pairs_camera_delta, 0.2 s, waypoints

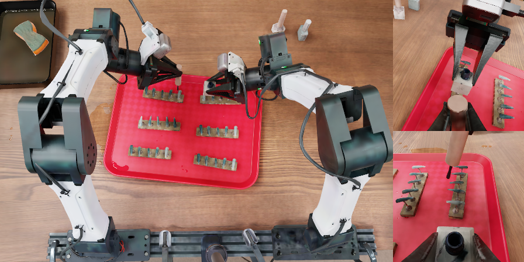R 41 -115 878, -91 9 40, 6 -94 35, 28. L -50 -144 822, 90 10 42, 16 83 -54, 13. Camera 891, 0 -29 -96

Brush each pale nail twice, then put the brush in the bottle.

R: position x=+0 y=+0 z=+0 rotation rx=+0.0 ry=-0.1 rz=+0.0 grip=-28 | L: position x=-17 y=+13 z=+29 rotation rx=-5.3 ry=-1.9 rz=-2.2 grip=-13
